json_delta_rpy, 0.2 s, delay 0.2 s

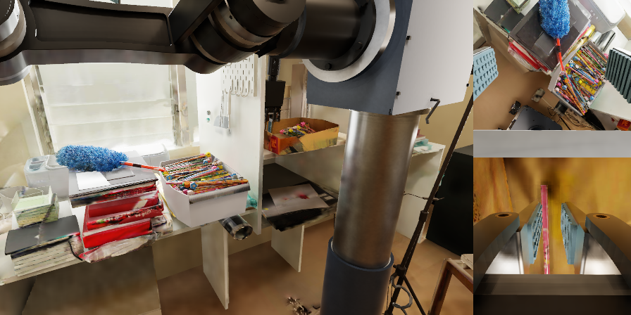R 504 -105 255, 10 1 -100, -22 -98 -3, 17. L 297 493 616, 55 -2 -84, 50 -79 34, 84. Camera -302 599 517, 78 -54 -33, -57 -82 0

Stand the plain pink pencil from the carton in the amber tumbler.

{"right": {"position": {"x": 0.2, "y": -0.8, "z": -7.9}, "grip": 0.19}}
